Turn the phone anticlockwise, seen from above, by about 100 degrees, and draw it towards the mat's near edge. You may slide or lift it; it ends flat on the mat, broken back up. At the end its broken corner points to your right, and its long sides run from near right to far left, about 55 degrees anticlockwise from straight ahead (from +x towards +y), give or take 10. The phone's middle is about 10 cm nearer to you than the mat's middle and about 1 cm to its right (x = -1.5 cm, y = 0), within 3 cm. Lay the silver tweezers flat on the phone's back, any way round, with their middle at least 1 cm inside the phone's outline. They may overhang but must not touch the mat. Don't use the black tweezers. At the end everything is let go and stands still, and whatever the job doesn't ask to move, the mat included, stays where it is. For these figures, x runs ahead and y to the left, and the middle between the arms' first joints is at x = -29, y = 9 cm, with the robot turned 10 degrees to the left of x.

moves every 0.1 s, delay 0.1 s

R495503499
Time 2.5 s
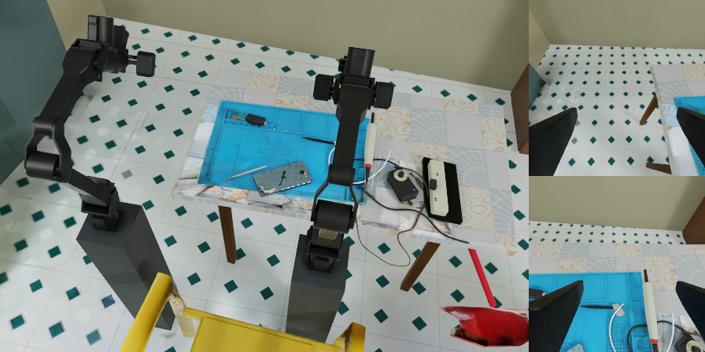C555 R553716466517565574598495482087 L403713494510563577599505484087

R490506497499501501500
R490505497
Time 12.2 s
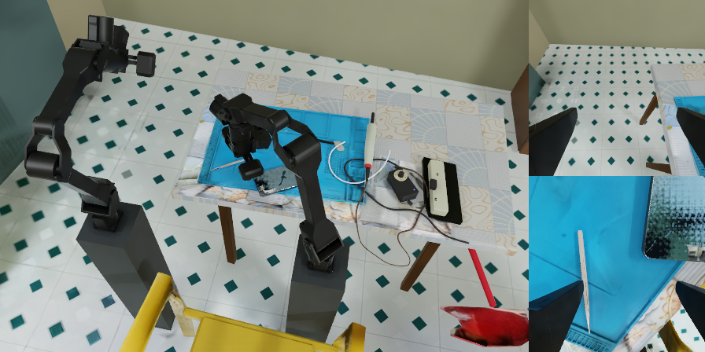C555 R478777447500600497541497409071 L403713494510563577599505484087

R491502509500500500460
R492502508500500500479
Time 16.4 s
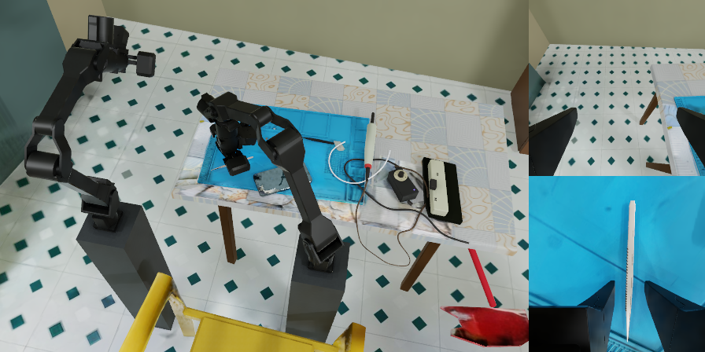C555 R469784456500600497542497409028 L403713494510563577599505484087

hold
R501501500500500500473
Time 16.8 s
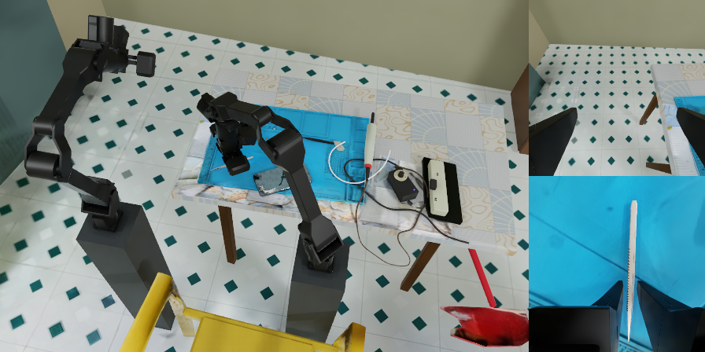C555 R468784456500600498542498409006 L403713494510563577599505484087

R501500499500500500495
R500501500500500500495
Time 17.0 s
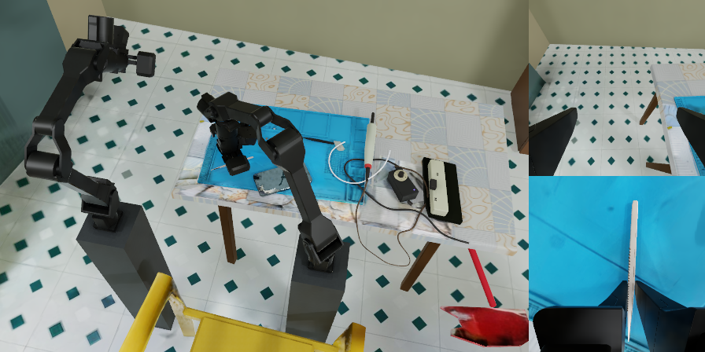C555 R468784456500600498542498409006 L403713494510563577599505484087

R500500500500500500495
R501493499
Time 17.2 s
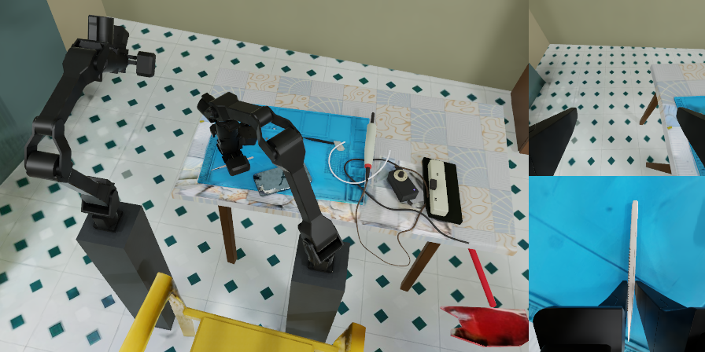C555 R468784456500600498542498409006 L403713494510563577599505484087

R501486498
R506487498
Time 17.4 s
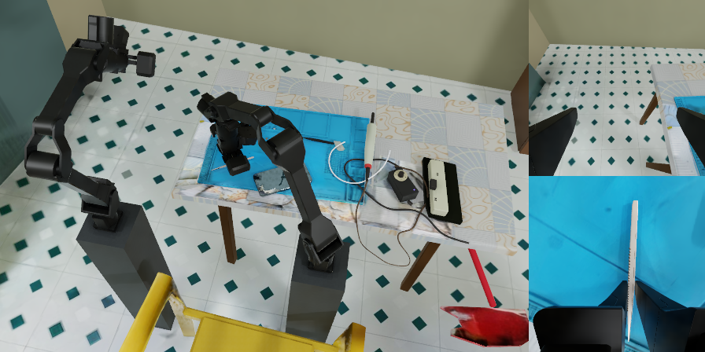C555 R469782455501600497542497409006 L403713494510563577599505484087

R511491496
R513494496
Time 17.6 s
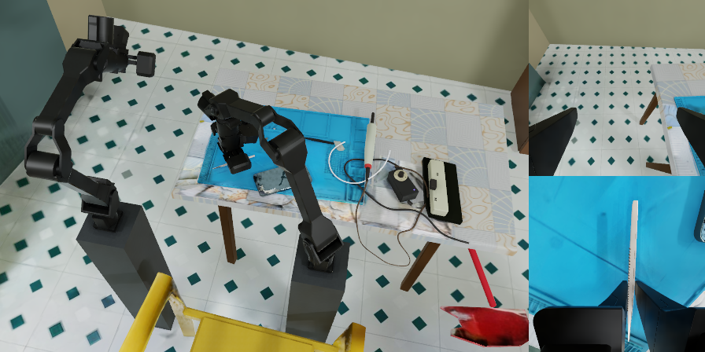C555 R471781455501600497542497409006 L403713494510563577599505484087

R513494495
R509495496
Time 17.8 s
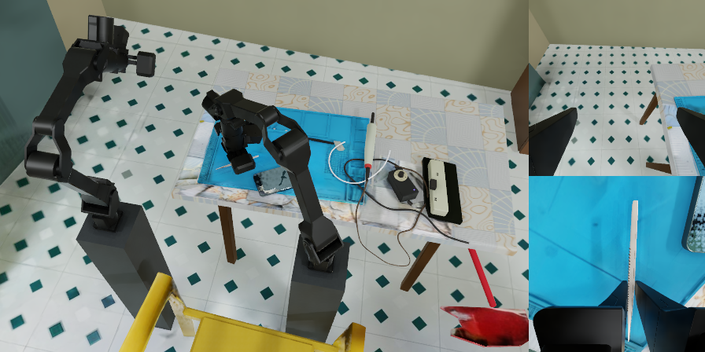C555 R474779453501600497542497409006 L403713494510563577599505484087

R510497496
R511496495
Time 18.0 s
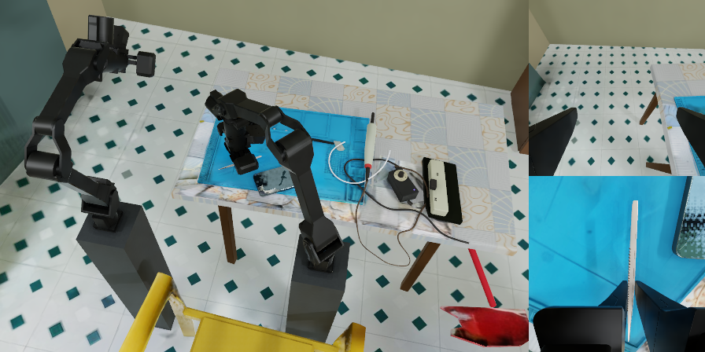C555 R475779453501600497542497409005 L403713494510563577599505484087

R509498496
R510498497
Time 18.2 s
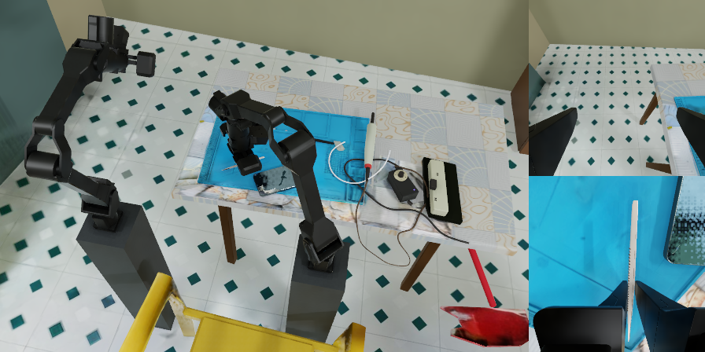C555 R478778452501600497542497409005 L403713494510563577599505484087

R512498496500501501495
R514498495
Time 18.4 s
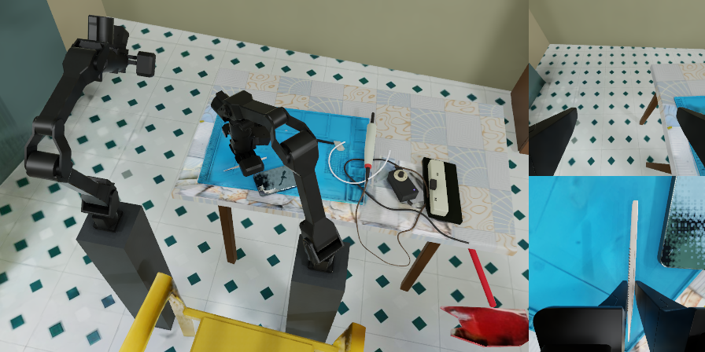C555 R480778451501600497542497409005 L403713494510563577599505484087

R513498495
R507498497
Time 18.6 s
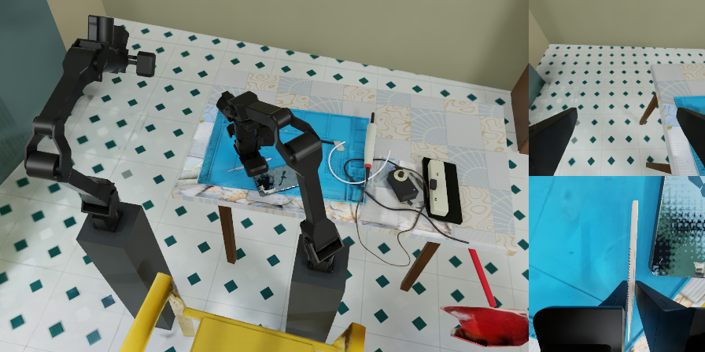C555 R483778450500600497541497409005 L403713494510563577599505484087

R508498497
R510499495
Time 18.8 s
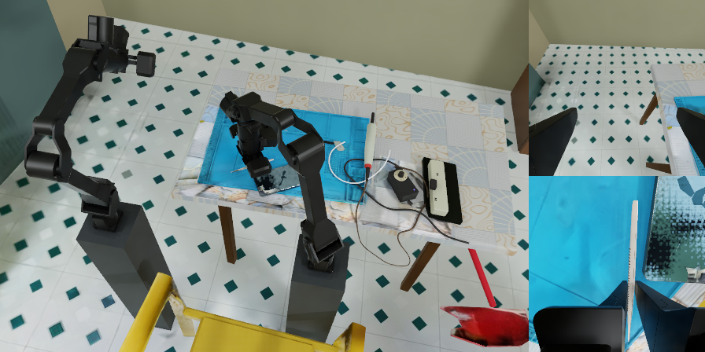C555 R484778449500600497541497409005 L403713494510563577599505484087

R508499497
R508499497
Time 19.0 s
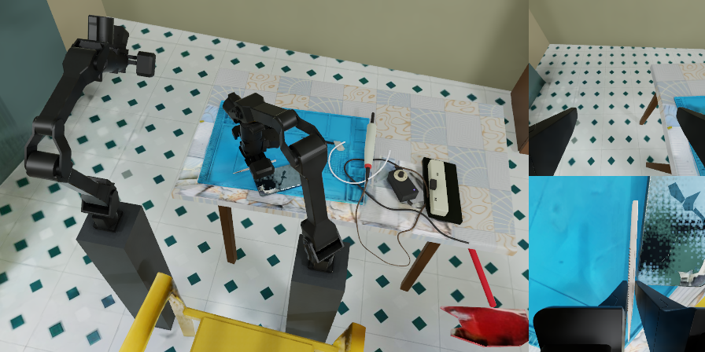C555 R486778448500600497541497409005 L403713494510563577599505484087

R510499496
R507499497
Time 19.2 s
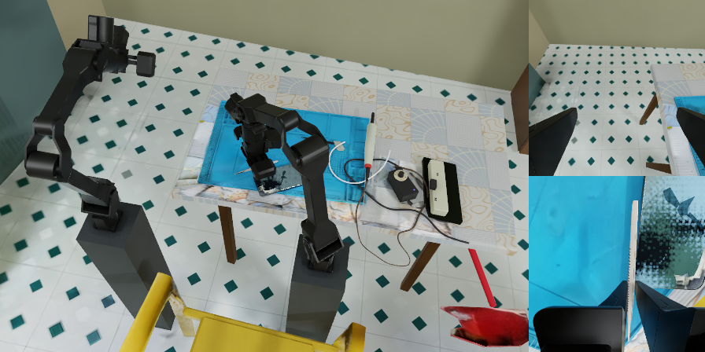C555 R488778447500600497541497409005 L403713494510563577599505484087

R508499498
R511499496
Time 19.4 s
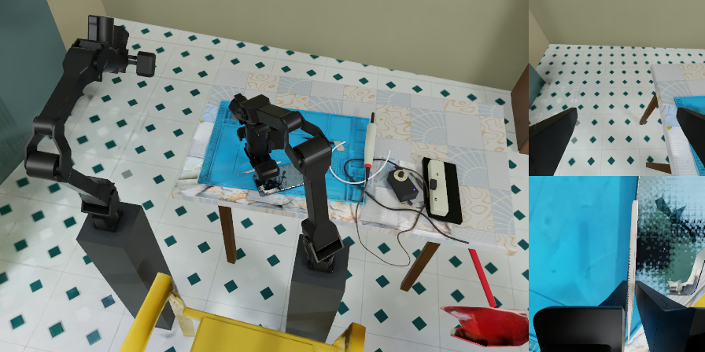C555 R489777446500600497541497409005 L403713494510563577599505484087

R508500496
R507499497
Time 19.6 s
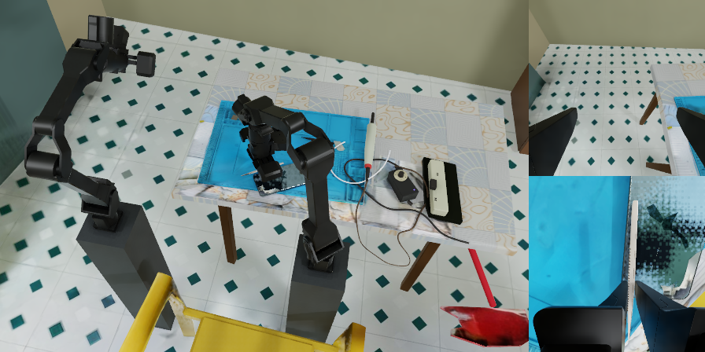C555 R492778445500600496542497409005 L403713494510563577599505484087

R508499497
R508500497
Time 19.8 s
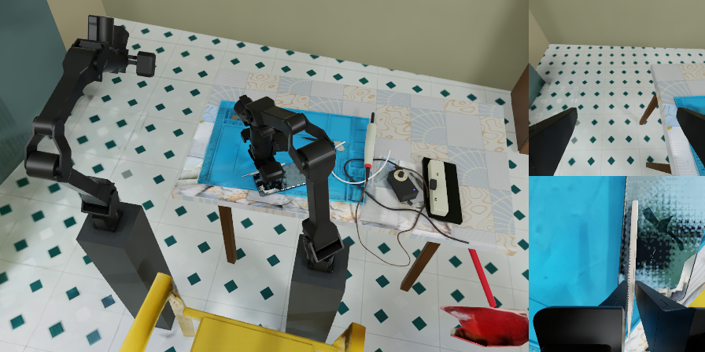C555 R493777445500600497541497409005 L403713494510563577599505484087

R506500498
R506500498
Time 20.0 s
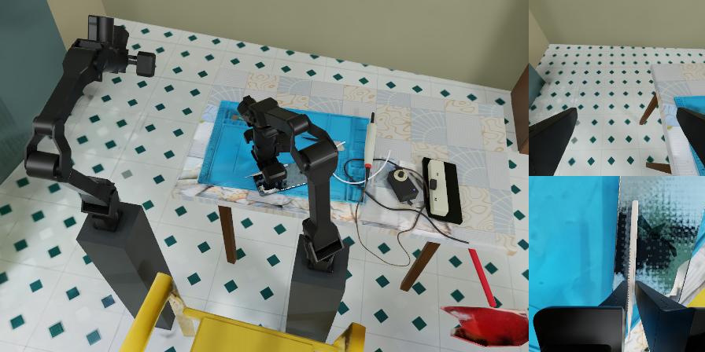C555 R494778444500600497541497409005 L403713494510563577599505484087

R506499498
R505500498
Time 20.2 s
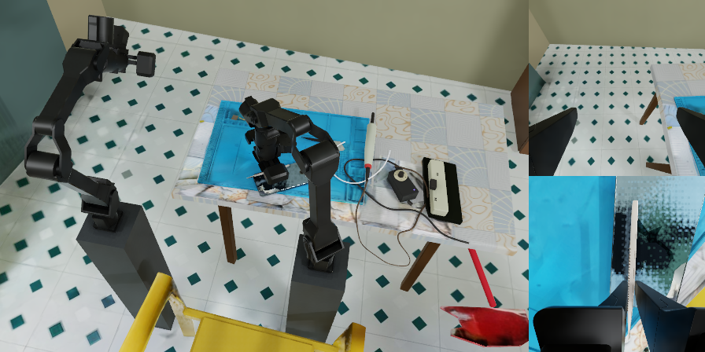C555 R496778444500600497541497409005 L403713494510563577599505484087

R505500499
R506500498
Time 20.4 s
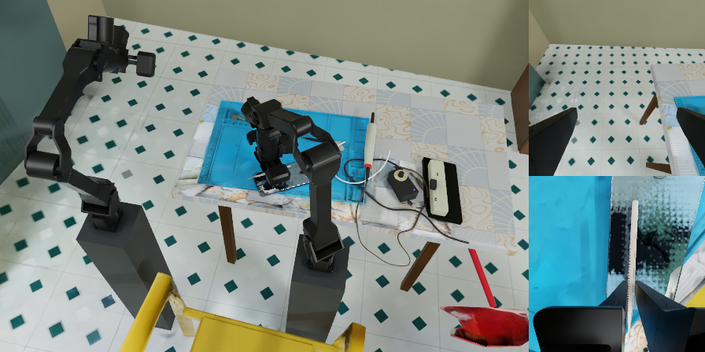C555 R497778443500600497541497409005 L403713494510563577599505484087

R506500498
R505500498
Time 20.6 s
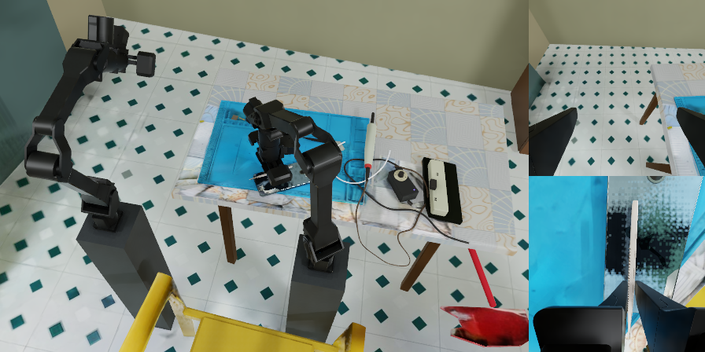C555 R498778443500600497541497409005 L403713494510563577599505484087

R505500499
R504500498
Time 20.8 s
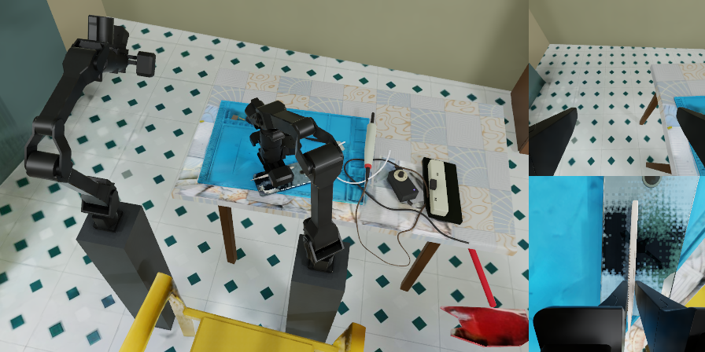C555 R499778442499600497541497409005 L403713494510563577599505484087

R503499500
R503500499
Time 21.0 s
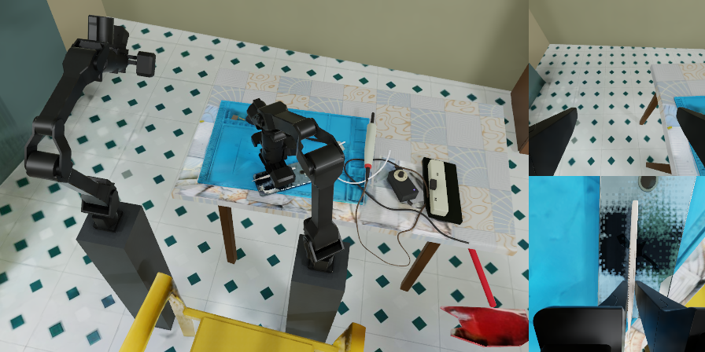C555 R500778442499600497541497409005 L403713494510563577599505484087

R503500499
R504500499
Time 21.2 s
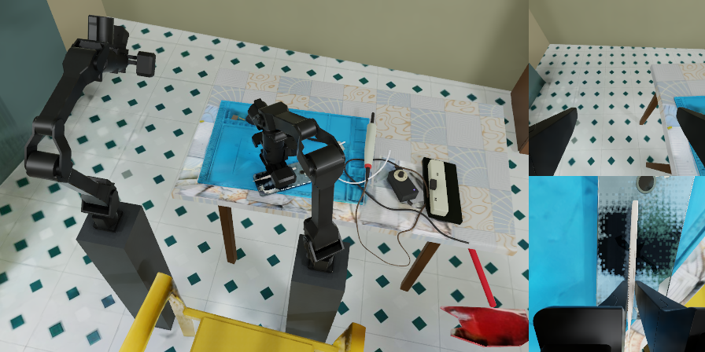C555 R501778441499600497541497409005 L403713494510563577599505484087

R504500500
R503501500
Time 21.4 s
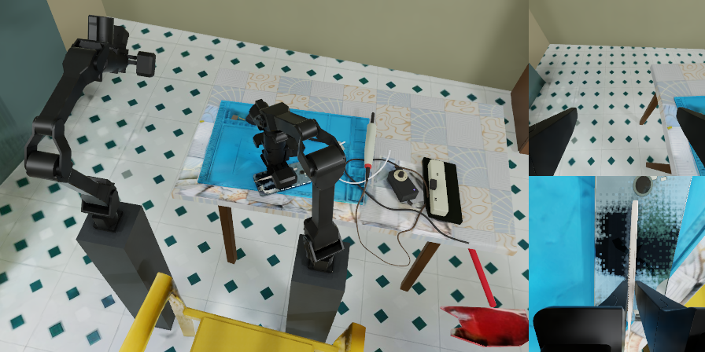C555 R501779441499600497541497409005 L403713494510563577599505484087

R502501500
R503501499
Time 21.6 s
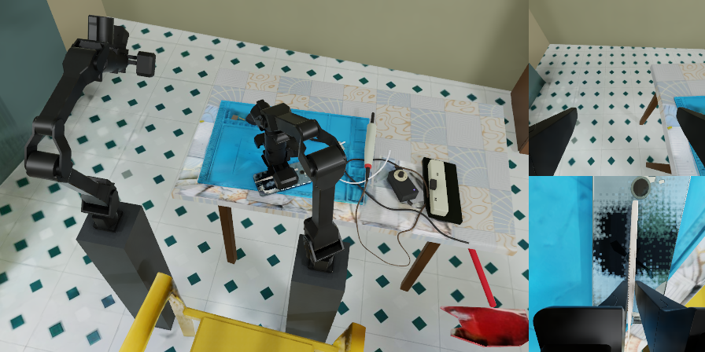C555 R502779441499600497541497409005 L403713494510563577599505484087

R502500499
R501502500
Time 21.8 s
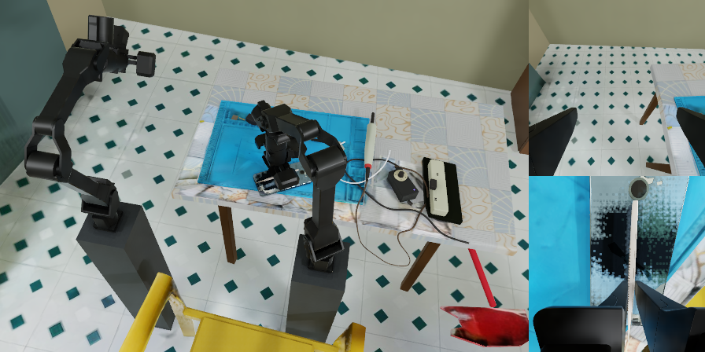C555 R502779441499600497541497409005 L403713494510563577599505484087

R500503501
R500502501
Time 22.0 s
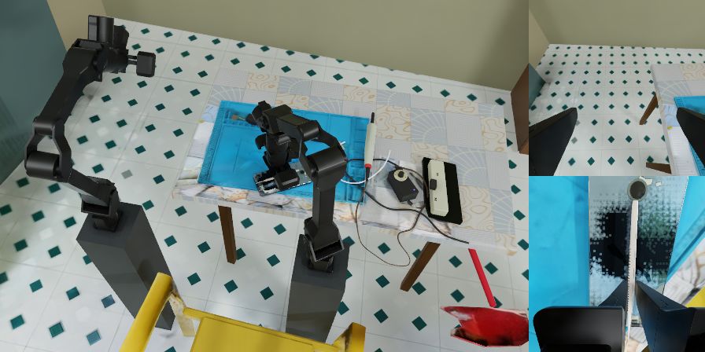C555 R502780441499600497541498409005 L403713494510563577599505484087

hold
hold
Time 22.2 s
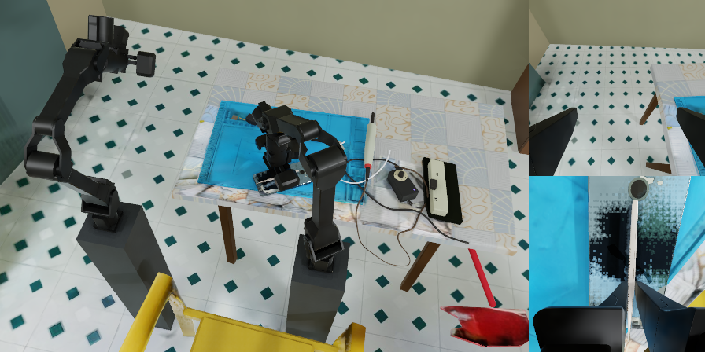C555 R502780441499600497541497409005 L403713494510563577599505484087

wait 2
R499501500
R498503499
R499503499
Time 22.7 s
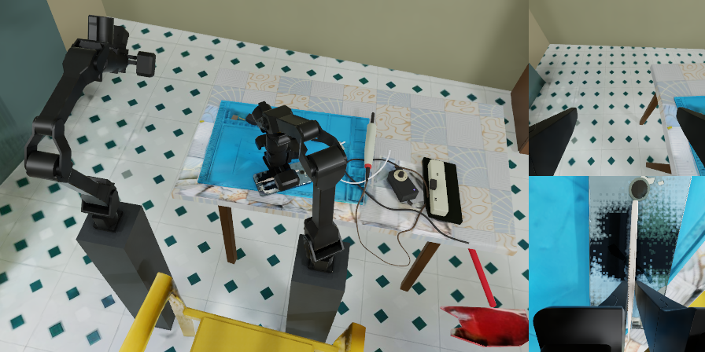C555 R502780441499600497542498409005 L403713494510563577599505484087

R500503499
R500503500
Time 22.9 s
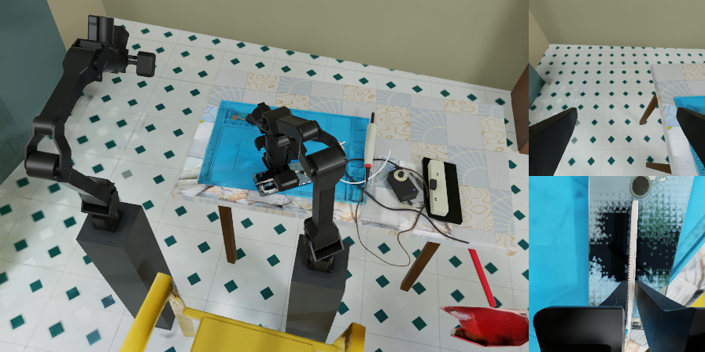C555 R502781441499600497542498409005 L403713494510563577599505484087

R500504500
R500505500
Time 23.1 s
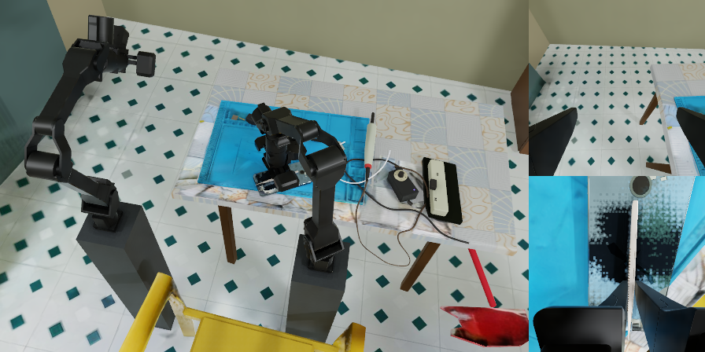C555 R502781441499600497542498409005 L403713494510563577599505484087

R500505500
R500504499
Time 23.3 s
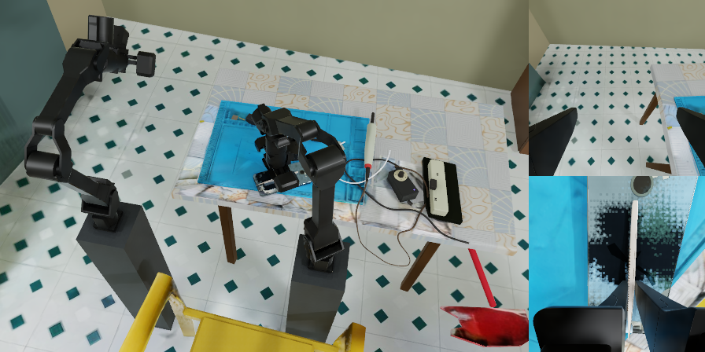C555 R502782441499600497542498409005 L403713494510563577599505484087

R500500500
R500500500
